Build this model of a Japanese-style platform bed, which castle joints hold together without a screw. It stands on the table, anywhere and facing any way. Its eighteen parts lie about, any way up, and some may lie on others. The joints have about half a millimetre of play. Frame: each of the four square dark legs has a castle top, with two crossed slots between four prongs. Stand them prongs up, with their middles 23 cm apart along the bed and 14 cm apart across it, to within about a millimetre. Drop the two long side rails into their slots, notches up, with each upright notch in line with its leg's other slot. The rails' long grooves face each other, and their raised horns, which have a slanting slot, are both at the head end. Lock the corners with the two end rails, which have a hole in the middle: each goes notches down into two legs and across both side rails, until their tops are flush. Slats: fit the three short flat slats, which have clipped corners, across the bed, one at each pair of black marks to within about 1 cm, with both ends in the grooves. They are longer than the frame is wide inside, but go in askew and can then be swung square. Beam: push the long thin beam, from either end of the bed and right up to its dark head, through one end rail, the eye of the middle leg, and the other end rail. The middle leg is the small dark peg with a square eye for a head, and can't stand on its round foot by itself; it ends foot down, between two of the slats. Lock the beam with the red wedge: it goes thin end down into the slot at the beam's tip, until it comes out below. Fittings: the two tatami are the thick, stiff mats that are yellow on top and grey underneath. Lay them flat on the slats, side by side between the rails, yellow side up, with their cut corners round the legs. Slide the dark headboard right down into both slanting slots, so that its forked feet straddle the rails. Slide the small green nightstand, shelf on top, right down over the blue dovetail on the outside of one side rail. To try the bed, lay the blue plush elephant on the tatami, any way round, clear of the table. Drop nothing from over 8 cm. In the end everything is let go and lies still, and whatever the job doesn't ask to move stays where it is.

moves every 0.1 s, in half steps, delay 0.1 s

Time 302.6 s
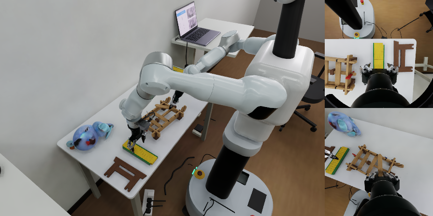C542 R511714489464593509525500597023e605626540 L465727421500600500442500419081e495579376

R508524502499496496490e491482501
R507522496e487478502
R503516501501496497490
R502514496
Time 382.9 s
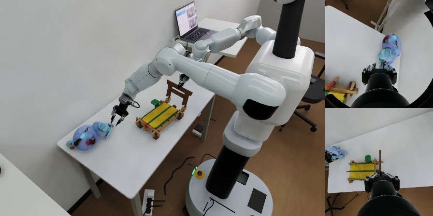C542 R525696514465594499565525572008e634608550 L426717458452587487416458534026e506589420

Re502514499 L497502502e494508492
Le494506492
hold
hold
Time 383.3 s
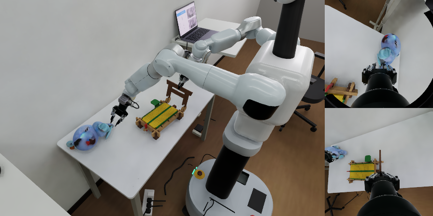C542 R525696514465594499565525572008e634610550 L425718459451586488417458536026e505590419

hold
hold
hold
R500502500
R500504500
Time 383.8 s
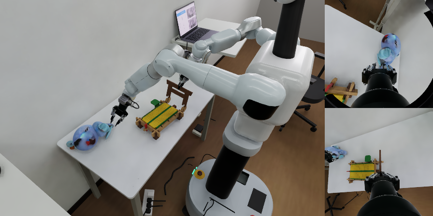C542 R525696514465594499565525572008e634610550 L425718459451586488417458536026e505591419

R499506498
R497506499
R498508497
R497508495e498518497
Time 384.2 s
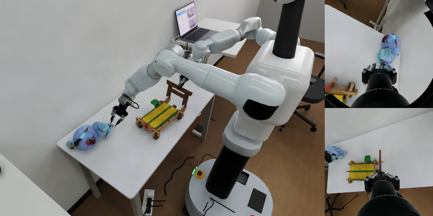C542 R525696514465594500565525572008e634610550 L425718459451586488417458535026e505591419

R498510494e498520497
R498510494
R498512494
R497512495
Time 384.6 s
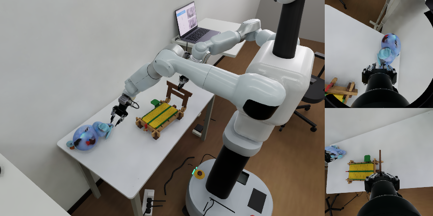C542 R525698514465594500565525572008e634613549 L425718459451586488417458535026e505591419

R497514495
R498514494
R498516494
R498518494e495520496
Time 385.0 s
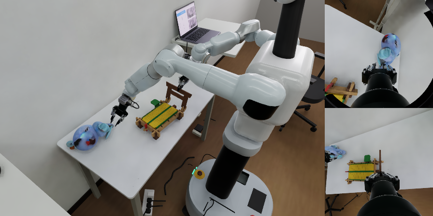C542 R524700514464593500565525572008e633614549 L425718459451586488417458535026e505591419

R498516494e498520497
R500516493
R498516494
R499514496
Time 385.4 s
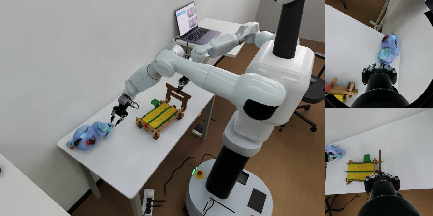C542 R524703513465594500565525572008e633617549 L425718459451586488417458535026e505591419

R498516494
R498518494
R498516494
R498516494
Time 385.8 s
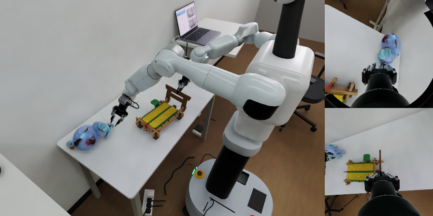C542 R523705513464593500565525572008e632618549 L425718459451586488417458535026e505591419

R500500500
R500500500
hold
hold
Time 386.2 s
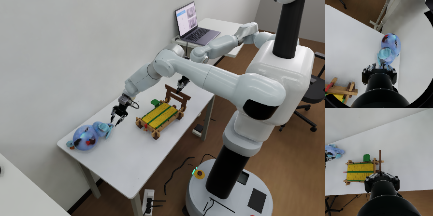C542 R523705513464593500565525572008e632618549 L425718459451586488417458535026e505591419

hold
R505500497
R508498494
R507498496
R503498498
hold
